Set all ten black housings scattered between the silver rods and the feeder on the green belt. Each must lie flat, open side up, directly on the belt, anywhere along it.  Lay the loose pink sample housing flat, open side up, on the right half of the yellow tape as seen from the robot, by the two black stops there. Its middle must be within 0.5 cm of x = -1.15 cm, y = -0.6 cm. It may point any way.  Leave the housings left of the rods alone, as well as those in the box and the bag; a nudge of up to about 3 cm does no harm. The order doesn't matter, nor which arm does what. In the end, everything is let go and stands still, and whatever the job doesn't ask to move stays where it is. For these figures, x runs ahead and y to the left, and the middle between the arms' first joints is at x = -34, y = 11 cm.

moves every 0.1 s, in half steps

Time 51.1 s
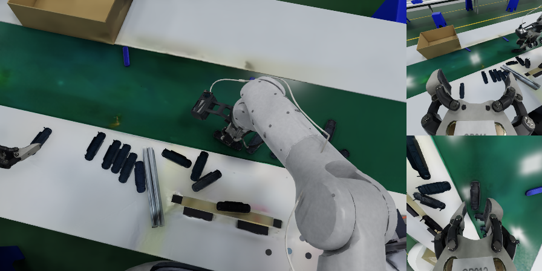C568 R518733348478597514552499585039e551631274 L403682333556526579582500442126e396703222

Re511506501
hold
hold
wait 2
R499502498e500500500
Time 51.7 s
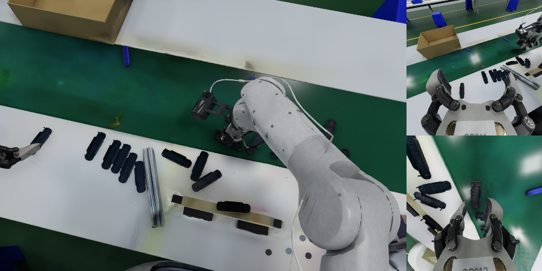C568 R518733347478597514553500585039e552631274 L403682333556526579582500442126e396703222

R501502489501496498500e501490498
R503502476501490496500e505478494
R506502463503486495500e505466490
R506504450503482495500e508456485
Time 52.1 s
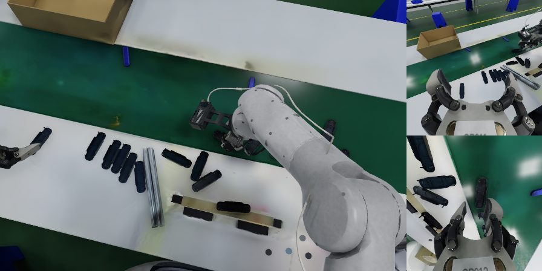C568 R518734342479597514545497589039e553626272 L403682333556526579582500442126e396703222

R508504433501480496500e507452481
R509502422501478496500e508446477
R512500411501476496500e509444474
R511500403499476498500e508446471
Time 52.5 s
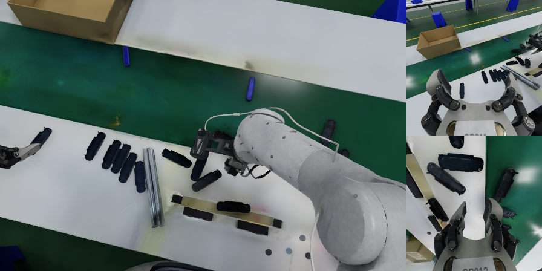C568 R519735326479597512529495595039e554616268 L403682333556526579582500442126e396703222

R510498397496476501500e506448471
R510496397494478502500e504452472
R508496406495482504500e504458472
R507496417497484503500e503466476
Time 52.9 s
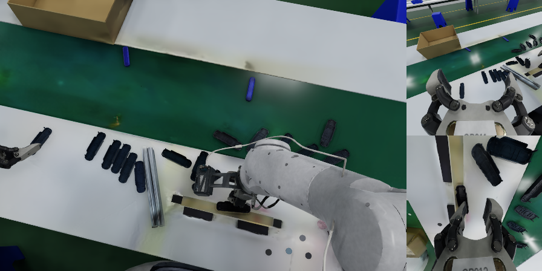C568 R519734306475597505514498599039e555608263 L403682333556526579582500442126e396703222

R506494436497488503500e503474480
R503494462496494501500e500484487
R504498486e500492494
R503500497
